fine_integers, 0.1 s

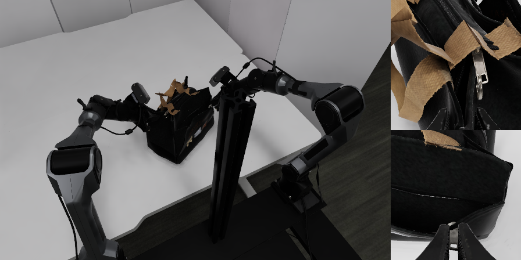R 336 -196 181, 54 37 -76, 51 -86 -6, 6. L 373 18 180, 12 -75 -65, -99 -6 -11, 17. Camera -274 186 937, 55 -28 -79, -45 -89 0
33567,-19614,18135,-26514,-6976,-9614,638,37284,1795,18039,17521,-17446,9221,1682

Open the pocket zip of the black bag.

33108,-20846,18141,-26733,-7542,-9747,0,39013,3498,17652,18262,-17224,9460,0
